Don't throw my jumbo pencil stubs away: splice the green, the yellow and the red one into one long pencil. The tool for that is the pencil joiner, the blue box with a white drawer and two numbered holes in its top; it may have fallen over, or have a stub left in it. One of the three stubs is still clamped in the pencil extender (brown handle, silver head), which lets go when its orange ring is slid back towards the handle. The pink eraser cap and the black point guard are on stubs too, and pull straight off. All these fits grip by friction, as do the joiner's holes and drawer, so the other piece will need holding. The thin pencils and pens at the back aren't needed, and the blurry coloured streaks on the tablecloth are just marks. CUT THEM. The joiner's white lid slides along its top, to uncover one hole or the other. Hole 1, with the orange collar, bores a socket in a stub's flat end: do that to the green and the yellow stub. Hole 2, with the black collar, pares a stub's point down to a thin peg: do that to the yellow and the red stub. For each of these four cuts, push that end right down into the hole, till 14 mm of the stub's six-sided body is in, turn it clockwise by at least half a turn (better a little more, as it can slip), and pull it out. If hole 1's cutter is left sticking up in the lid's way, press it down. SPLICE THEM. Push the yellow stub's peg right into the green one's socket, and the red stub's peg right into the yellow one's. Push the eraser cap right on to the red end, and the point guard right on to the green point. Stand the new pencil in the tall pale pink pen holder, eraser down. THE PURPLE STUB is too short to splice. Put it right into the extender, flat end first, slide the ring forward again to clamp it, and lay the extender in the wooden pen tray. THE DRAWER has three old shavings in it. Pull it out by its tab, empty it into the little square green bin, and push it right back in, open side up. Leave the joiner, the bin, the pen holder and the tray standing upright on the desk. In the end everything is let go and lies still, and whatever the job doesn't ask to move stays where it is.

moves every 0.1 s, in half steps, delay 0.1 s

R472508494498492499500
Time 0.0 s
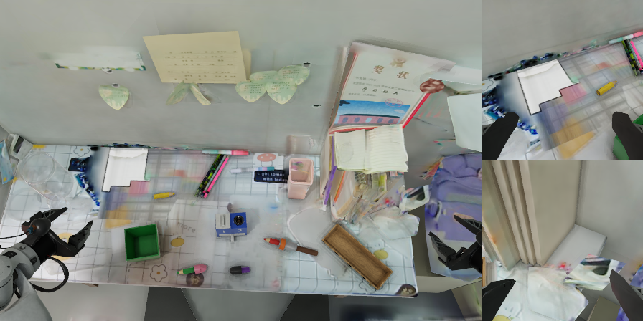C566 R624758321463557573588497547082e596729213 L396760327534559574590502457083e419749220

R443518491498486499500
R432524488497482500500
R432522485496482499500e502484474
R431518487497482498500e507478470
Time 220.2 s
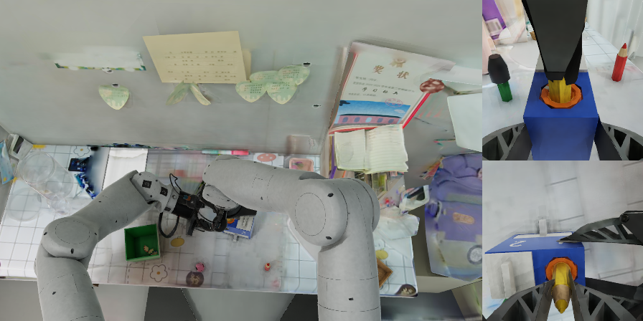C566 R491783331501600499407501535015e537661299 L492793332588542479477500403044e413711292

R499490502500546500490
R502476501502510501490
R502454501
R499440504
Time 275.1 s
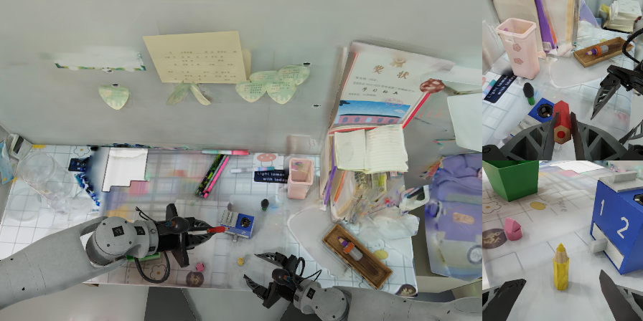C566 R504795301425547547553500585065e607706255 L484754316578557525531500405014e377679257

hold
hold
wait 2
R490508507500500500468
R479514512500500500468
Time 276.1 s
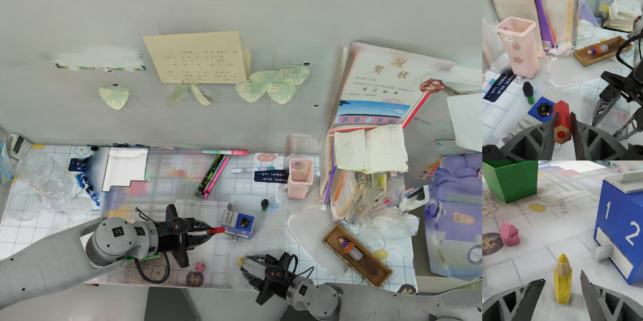C566 R500797304425547547553500585035e604709259 L484755315578558525531500405014e377679257

R491508509
R491508509
R493508507
R493508507
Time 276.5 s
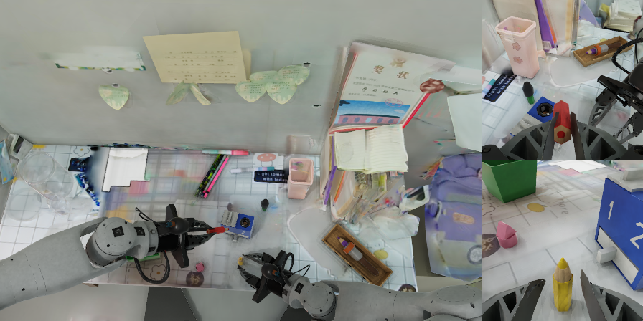C566 R498798305425547547553500585035e602711261 L484755315578558525531500405014e377679257

R495506506
R498504503
hold
hold
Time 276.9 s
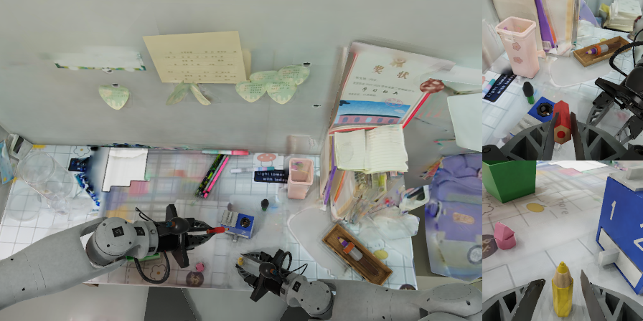C566 R497799306425547547553500585035e601712262 L484755315578558525531500405014e376679257

hold
R503502500500500500465 L500500500506494495490
R500500500500500500465 L500500497510490490490
R500500500500500500480 L501504488508488489490
R500500500500500500486 L503504490508488489490
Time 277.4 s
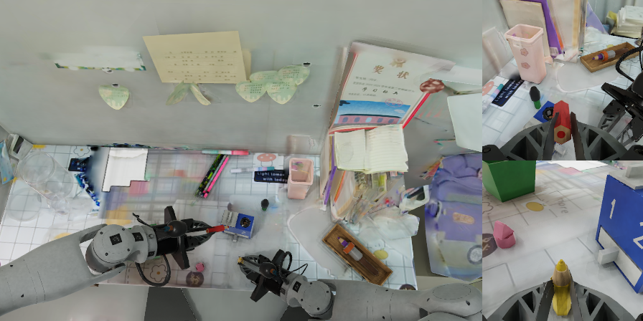C566 R497799306425547547553500585015e601712262 L484755316579552533536504407014e376681255

R500500500500500500486 L504504488508488486490
R500500500500500500486 L501506488509488487490
R500488500 L501508488506490492490
R500476500 L503504490502494494490
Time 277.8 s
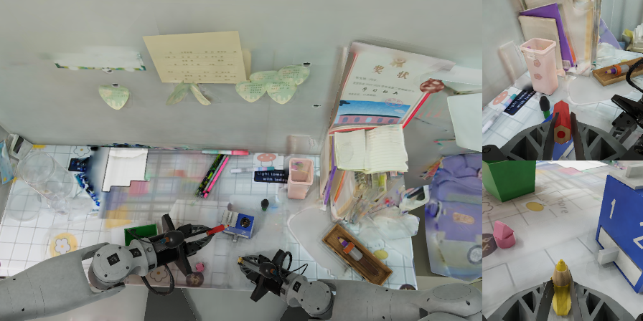C566 R497799306425547547553500585015e602711262 L484755315579543544545507411014e375683252

R502468501 L503500492502496494490
R503468502 L502502494505494494490
R502478501 L502502494
R500488503474518518490 L505504489504496495490
